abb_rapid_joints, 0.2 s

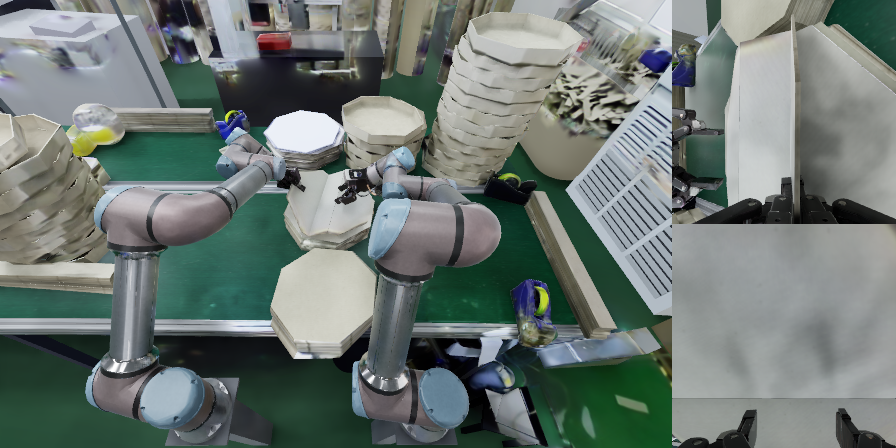R joints 82 -62 92 -126 -46 -82, 692 -75 163, 16 69 -71, -98 22 -1, 66. L joints 77 -47 67 -111 -138 0, 727 73 162, -16 -73 -66, 13 65 -75, 4. Camera -116 -54 970, 63 -1 -77, 0 -100 1
T_ROB_R: MoveAbsJ [82.5,-61.7,92.4,-125.9,-46.1,-82.2], vmax, fine, tool0;
T_ROB_R: g_MoveTo 65.7;
T_ROB_L: MoveAbsJ [76.9,-46.5,67.1,-110.7,-138.3,-0.2], vmax, fine, tool0;
T_ROB_L: g_MoveTo 3.7;

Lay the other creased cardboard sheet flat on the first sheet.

T_ROB_R: MoveAbsJ [82.5,-61.2,92.6,-126.4,-46.1,-82.1], vmax, fine, tool0;
T_ROB_R: g_MoveTo 66.2;
T_ROB_L: MoveAbsJ [76.9,-46.1,67.2,-111.0,-138.3,-0.1], vmax, fine, tool0;
T_ROB_L: g_MoveTo 0.0;
